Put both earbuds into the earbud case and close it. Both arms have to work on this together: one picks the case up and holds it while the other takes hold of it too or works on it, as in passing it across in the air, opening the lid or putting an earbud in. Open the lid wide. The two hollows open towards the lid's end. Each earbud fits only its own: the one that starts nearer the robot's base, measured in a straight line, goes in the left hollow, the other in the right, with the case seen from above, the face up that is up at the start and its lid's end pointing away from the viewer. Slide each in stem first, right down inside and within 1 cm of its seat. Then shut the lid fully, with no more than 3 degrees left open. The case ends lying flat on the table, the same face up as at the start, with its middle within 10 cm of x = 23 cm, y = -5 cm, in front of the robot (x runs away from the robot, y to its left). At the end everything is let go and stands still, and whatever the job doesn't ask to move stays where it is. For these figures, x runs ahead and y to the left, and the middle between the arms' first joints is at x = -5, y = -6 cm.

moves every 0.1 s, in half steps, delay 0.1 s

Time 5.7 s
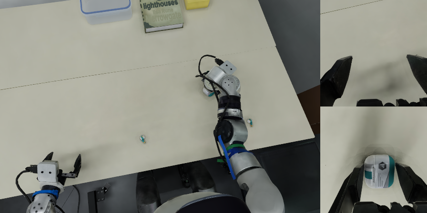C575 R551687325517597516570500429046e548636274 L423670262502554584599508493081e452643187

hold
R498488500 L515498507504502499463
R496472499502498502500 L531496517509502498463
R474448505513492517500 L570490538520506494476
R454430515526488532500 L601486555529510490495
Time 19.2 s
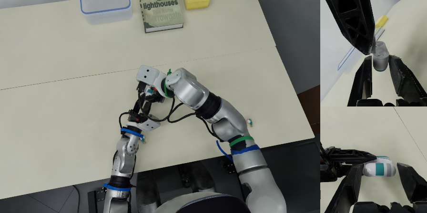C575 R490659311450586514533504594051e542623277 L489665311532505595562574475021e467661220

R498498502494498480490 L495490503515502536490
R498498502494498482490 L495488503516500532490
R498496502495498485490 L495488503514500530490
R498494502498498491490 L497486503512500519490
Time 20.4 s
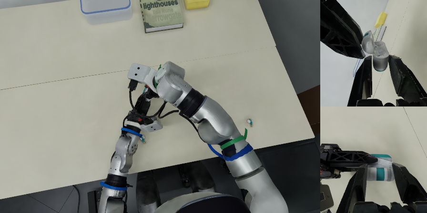C575 R489658311463593509532503595031e532614274 L489664311533504594540590482021e464660221

R500500500500500500483 L500500500500500500490
R500500500500500500486 L500500500500500500490
R502502500500502500489
R502502500498502500493
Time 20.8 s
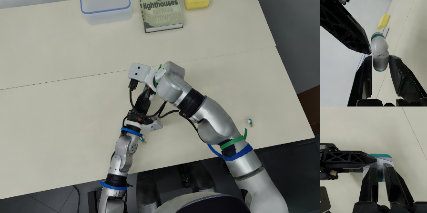C575 R489658312464593510533502595005e531614274 L489662311534501594541590484021e464660221

L498506500
L498506500
L498506500
L498504500
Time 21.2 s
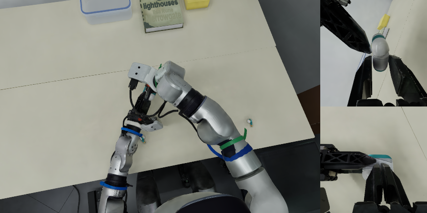C575 R489658312464593510533502594000e531613273 L489662311534501594540590484021e464660221

L498504500
L498504500
hold
hold
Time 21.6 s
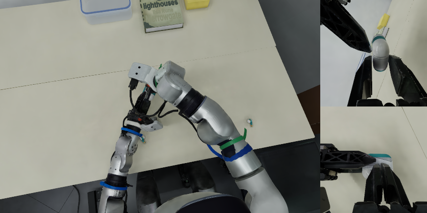C575 R490658312464593510533503594000e531613273 L489662311534502594540590484021e464660221

hold
hold
hold
hold
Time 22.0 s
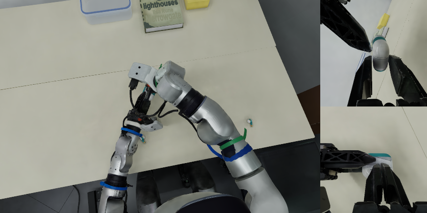C575 R490659312464593510533503594000e531613273 L489662311533502594540590484021e464660221

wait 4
R502496500
R502492498
R505486497500498498500 L500502500499500496490
R505482497501496496500 L500502498498498491490
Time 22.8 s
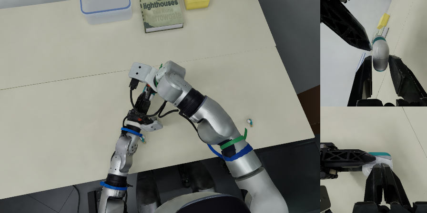C575 R490658312465593510534503594000e532613274 L489662311533502594541590484021e464660221

R508484493504494501540 L503506497496496479490
R512488492509494506540 L503506495494494470490
R509492486511490517540 L501504494492492461490
R501490478511486523535 L502506492491492457490
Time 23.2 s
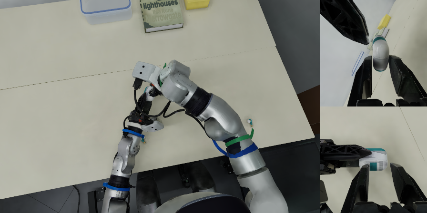C575 R494657312464593513532499595043e539616276 L490663310530500595553583483021e467661219

R498490479513484534522 L504504491492492453490
R496488481515484542510 L506504491492492451490
R493488484516484550500 L508502491492490451490
R490482488517484555500 L508502491490490451490
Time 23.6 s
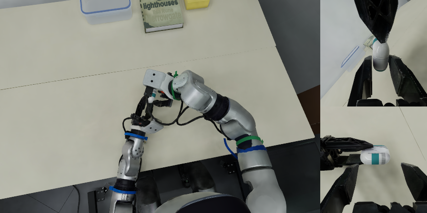C575 R496659309450585515526498596064e550626277 L490665309525498597572567483021e471663217

R490480492516484557500 L508502491490492451490
R491478494516484557500 L508502491490492451490
R489478496514484556500 L510502490492494453490
R488478497513486554500 L514500491492494453490
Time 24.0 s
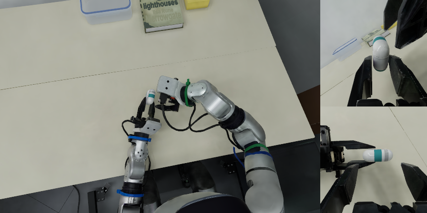C575 R497660307427567516519498598064e561638272 L491665308517497598589544486021e477665215

R486480499510488549500 L514500493493494458490
R487484501509490545500 L514498493494496460490
R483488504506492536500 L511498494496498471490
R481490504504496528500 L511498494497500477490
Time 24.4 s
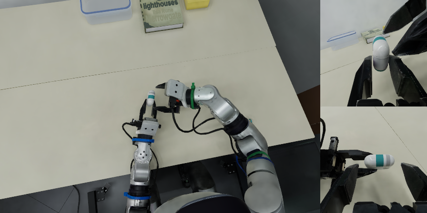C575 R494660306412546512512499599064e565645267 L491666306512498599597521489021e482665213

R486492507504500519500 L513498497499502487490
R491496504502500517500 L513498497500502492490
R497494503501500513500 L513498497
R500492502500502508500 L513498499
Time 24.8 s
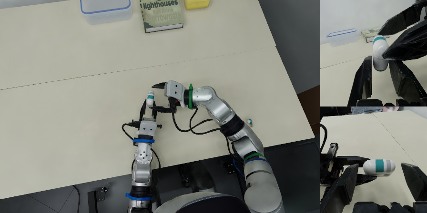C575 R492661306408537511511498599064e563647265 L491666306510498599598514490021e484665213

R502490502 L513498499
R502490502 L513498499
R502490500 L511498498
R502490500 L509498498
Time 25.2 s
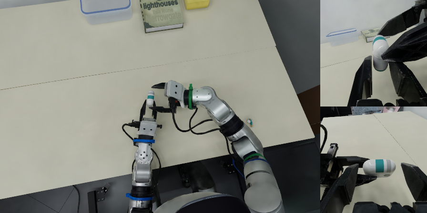C575 R492661306408537511511498599064e563647265 L491666306510498600599513491021e484665212

R500490500 L509498498
R500494502 L504498499
hold
hold
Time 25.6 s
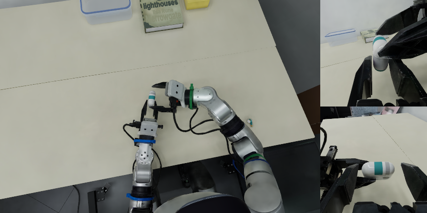C575 R492660307407535511511498599064e563648265 L492665306511498599599513490021e484665212

hold
hold
R498504498500500502496
R498506498
R496508499499498504500
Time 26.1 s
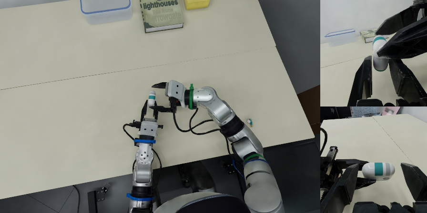C575 R492660306407534511511498599062e563648265 L492665306511498599599513490021e484665212

R496510499
R498508500
R500506498
R500504498
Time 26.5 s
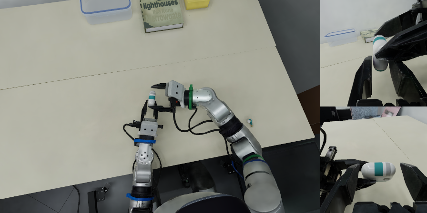C575 R491660307406532511511499599061e563648264 L492665306511498599599513490021e484665212

R500504498
R500504498
R500504498
R500504498
hold
R500504498498500500500
R500504498494500501500
R500504500496500501493
R500504500496500499493
R500500502498502500486
R500500502498502500486 L500496500
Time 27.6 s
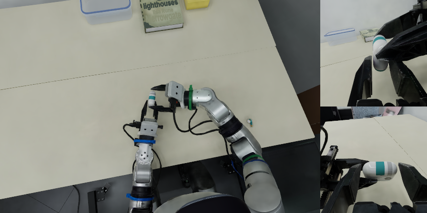C575 R491661306406533510511500599054e563649264 L492666306511499599599513489021e484665212

R500498502498500500486 L500496502
R500498502500500502493 L500496502
R500498500500500502493 L500496500
R500498500500500502493 L502496500
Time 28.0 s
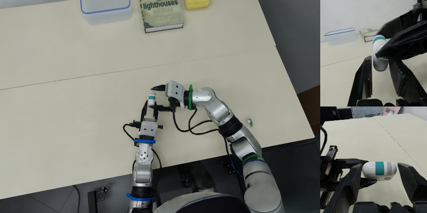C575 R491661306406533510511500599053e563648264 L492666306511499599599513489021e484665212

L502496500
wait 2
R500500500499500487490
R500500500497500477490
R498502498495500464490
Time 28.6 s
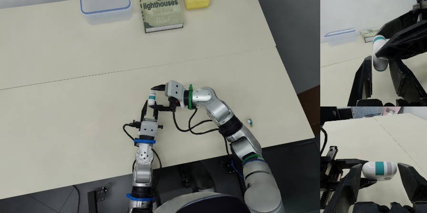C575 R491661306407535510511501599053e562647265 L493666306511498599599513489021e484665212

R498502498496502460490
R498502498495502456490
R498504498496500454490
R497504497494500452490
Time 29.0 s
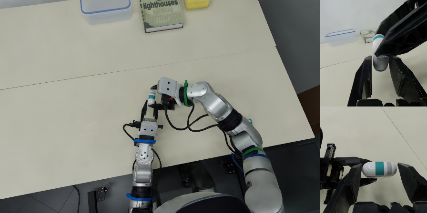C575 R491661306418556509512501599053e560641271 L492665306511498599599513490021e484665212

R498506500494500452490
R500506500494502452490 L502504500
R500506502496502454490 L502504500
R500506502496502454490
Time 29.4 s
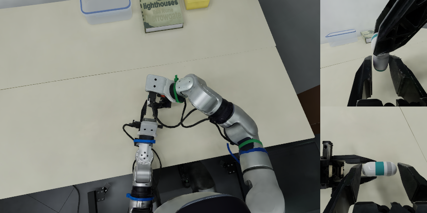C575 R491660307437577507512501599053e552630276 L492665306510498599599513490021e484665212

R500506502497500456490
R500504502496500460490
R500504502498500463490
R500504502499500475490
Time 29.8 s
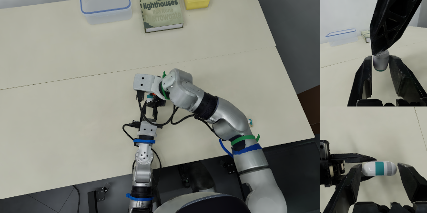C575 R490661307458590505513501599053e542621277 L492665306510498599599513490021e484665212

R500502502501500488490
L504496501
L504496501
L502494500
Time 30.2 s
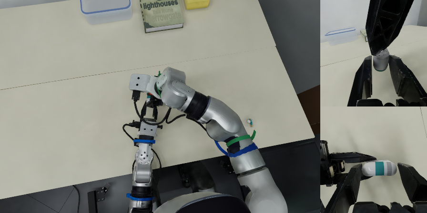C575 R490661307464593504514501599053e537618276 L492666306510499599599513490021e484665212

R498496500 L502494500
R496496499 L502494500
R496498499 L502496500
hold
